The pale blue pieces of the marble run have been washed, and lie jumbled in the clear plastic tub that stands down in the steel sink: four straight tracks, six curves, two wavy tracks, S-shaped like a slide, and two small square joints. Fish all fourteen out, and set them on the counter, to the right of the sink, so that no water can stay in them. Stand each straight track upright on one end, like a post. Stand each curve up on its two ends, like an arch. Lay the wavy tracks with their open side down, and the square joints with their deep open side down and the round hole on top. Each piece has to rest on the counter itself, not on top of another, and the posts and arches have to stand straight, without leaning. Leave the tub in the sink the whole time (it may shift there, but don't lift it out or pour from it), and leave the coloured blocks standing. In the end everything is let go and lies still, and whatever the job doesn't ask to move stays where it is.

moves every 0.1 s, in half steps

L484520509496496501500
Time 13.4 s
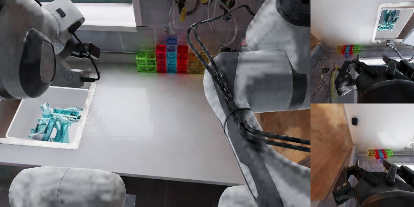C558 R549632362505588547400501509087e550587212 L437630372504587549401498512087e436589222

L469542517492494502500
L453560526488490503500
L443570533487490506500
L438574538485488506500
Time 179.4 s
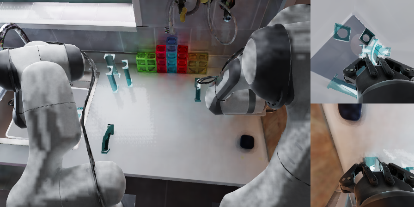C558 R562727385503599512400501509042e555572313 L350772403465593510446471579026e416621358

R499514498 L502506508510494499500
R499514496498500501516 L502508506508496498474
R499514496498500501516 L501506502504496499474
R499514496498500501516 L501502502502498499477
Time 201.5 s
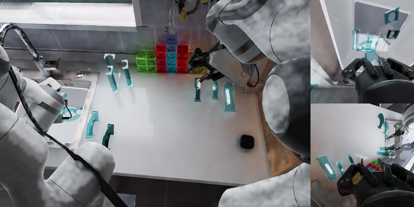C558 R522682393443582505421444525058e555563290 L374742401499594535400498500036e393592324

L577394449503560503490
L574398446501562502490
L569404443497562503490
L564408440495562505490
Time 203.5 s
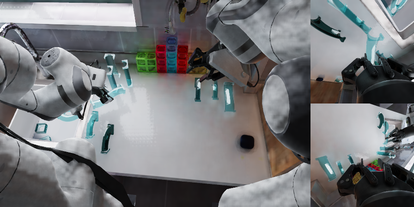C558 R522682393443582505421444525058e555563290 L440713394525594523448494585036e414569304

L549508518506510523490
L538504518508508523490
L526502518508508521490
L518498520509506518490
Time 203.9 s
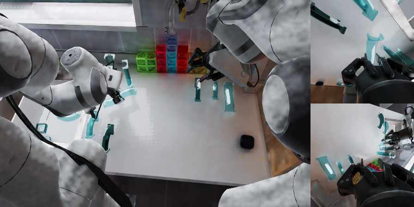C558 R522682393443582505421444525058e555563290 L449715395521595522452490587036e421568310

L503494518509504516490
L497494518508502514490
L492498515508502512490
L489500513507502510490
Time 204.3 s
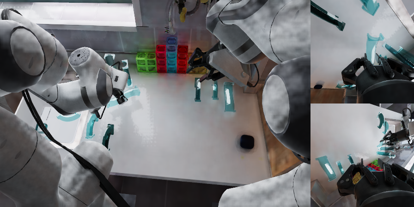C558 R522682393443582505421444525058e555563290 L452717396519596522454488588036e425569313

L489502511507502509490
L489504511507502509490
L489506511508500506490
L491506513507500504490
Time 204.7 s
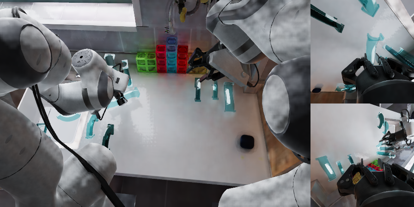C558 R522682393443582505421444525058e555563290 L451719396516596523454487588036e427569316

L495508512507500502490
L497504511507502502490
L497500511507502502490
L497496513507502502490
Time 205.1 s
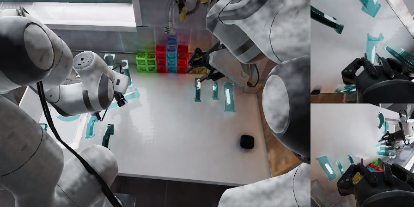C558 R522682393443582505421444525058e555563290 L451721396516596523455487588036e427570317

L497492513507500502490
L496492514507500502490
L497492513507500502490
L496492509
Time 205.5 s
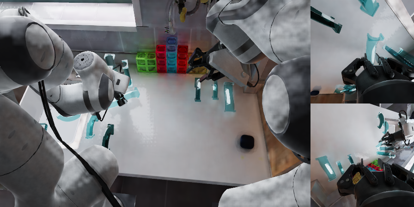C558 R522682393443582505421444525058e555563290 L451720397516596524455485588036e427570318

L497494505
L497496503
hold
hold
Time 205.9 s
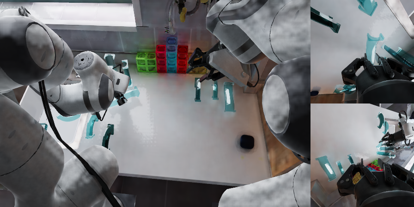C558 R522682393443582505421444525058e555563290 L450720398515595526455484588036e427570318

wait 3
L499508498
L497516497498500501490
L497522497496500501490
L499524498494500500490
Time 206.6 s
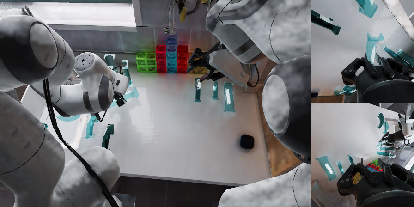C558 R522682393443582505421444525058e555563290 L449721397514596525455484588036e428571319

L502524501
L505526503
L506528500
L506530500
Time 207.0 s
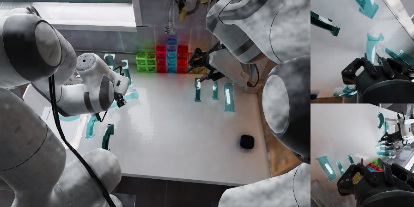C558 R522682393443582505421444525058e555563290 L449723397513596524455485588036e429571321

L506530500
L507528502
L507524502
L507518502
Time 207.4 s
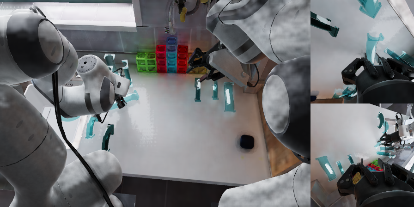C558 R522682393443582505421444525058e555563290 L449726397514596523455485588036e428573323

L505514503
L505512503
L504512501
L504512501
L504510501499502498516
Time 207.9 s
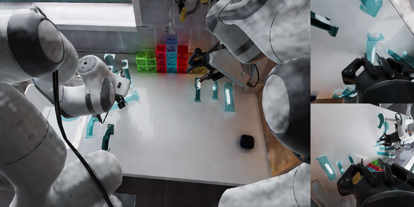C558 R522682393443582505421444525058e555563290 L450727397514596523455486588036e428573324

L502508501499502498516
L500504500500502500516
L500502500500500500510
hold
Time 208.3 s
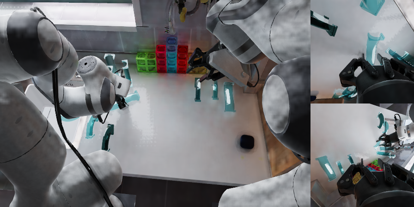C558 R522682393443582505421444525058e555563290 L450728397515596523454486588052e427574325

hold
hold
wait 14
L493468491
L489438482
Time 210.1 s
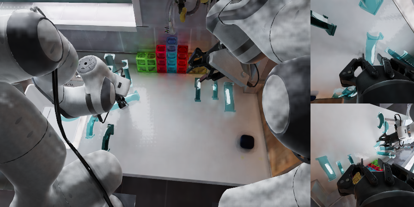C558 R522682393443582505421444525058e555563290 L451726398516596524454485588052e427573323

L462428482499500502500
L429434476496502509500
L402454478494502514517
L400472482494502514517
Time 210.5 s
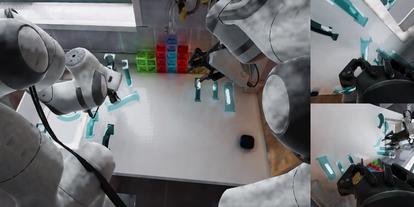C558 R522682393443582505421444525058e555563290 L441717398513596525455483588059e426569313

L406482489493500512515
L410488496493502512505
L412488504495502512500
L408488511495502512500
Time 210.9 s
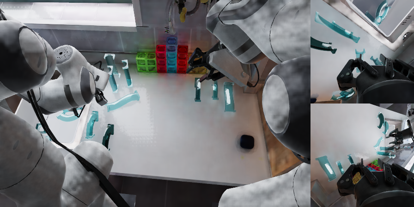C558 R522682393443582505421444525058e555563290 L428715398507597524456481588069e426567310

L404490512495502512500
L404494512495502512500
L406498512494504510500
L408502511494504510500
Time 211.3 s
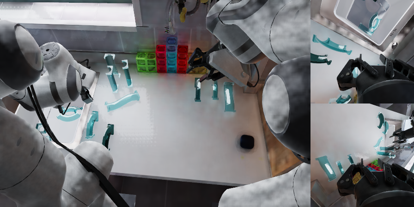C558 R522682393443582505421444525058e555563290 L413713399500597524457478588069e424567309

L412512512494504510500
L412520512494504508500
L418536511495504505500
L421550508495504504500
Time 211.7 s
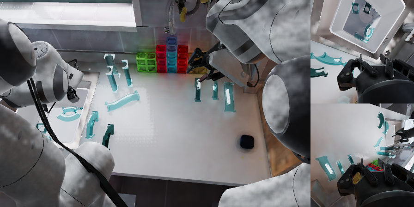C558 R522682393443582505421444525058e555563290 L398713400494597524461476589069e421569310

L431568505497504503500
L440584502500504500500
L456598500502506499500
L468608497502506499500
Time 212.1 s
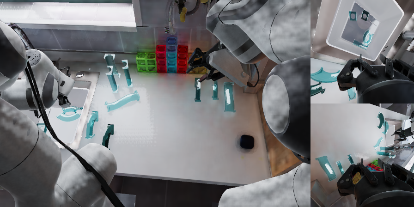C558 R522682393443582505421444525058e555563290 L388721399492597524465475590069e414573316

L467610495499508504500
L463608496494510510500
L455604496490510515500
L449600496486510518500
